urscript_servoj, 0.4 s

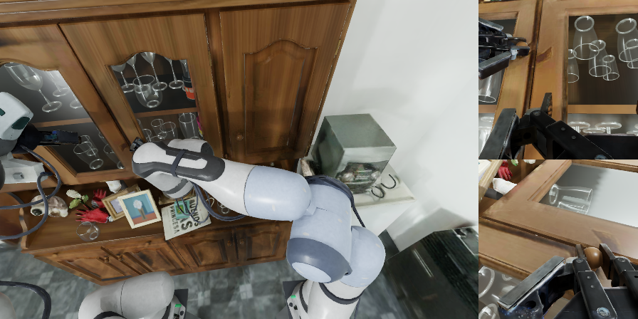R joints 57 6 5 -103 78 180 -1, 435 329 521, 43 84 -33, -3 39 92, 22. L joints 12 -52 11 -120 -6 109 22, 344 449 669, 67 0 -74, 0 100 0, 88. Camera -121 -36 1069, 66 -2 -75, -6 -100 -3
servoj([0.9940, 0.1107, 0.0807, -1.8039, 1.3688, 3.1351, -0.0206]) # right
rq_move(192) # right
servoj([0.2047, -0.9062, 0.1960, -2.1025, -0.1116, 1.9102, 0.3777]) # left
rq_move(0) # left

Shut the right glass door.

servoj([0.9793, 0.1547, 0.0738, -1.7481, 1.3936, 3.1352, -0.0388]) # right
rq_move(76) # right
rq_move(1) # left
